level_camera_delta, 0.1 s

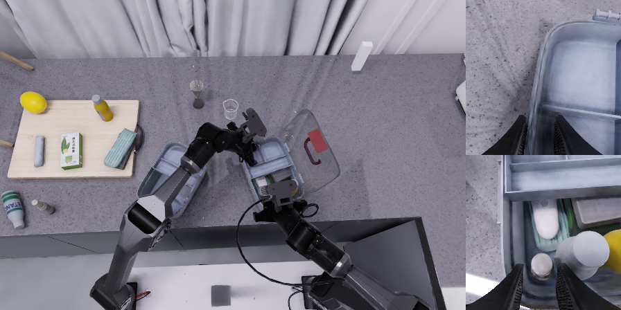R 141 908 239, -21 80 57, 96 6 27, 25. L 95 929 415, 51 82 26, 46 0 -89, 21. Camera 1013, 3 92 38, 100 -4 0

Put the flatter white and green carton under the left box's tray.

R499465498507478499499 L485463502502494498540
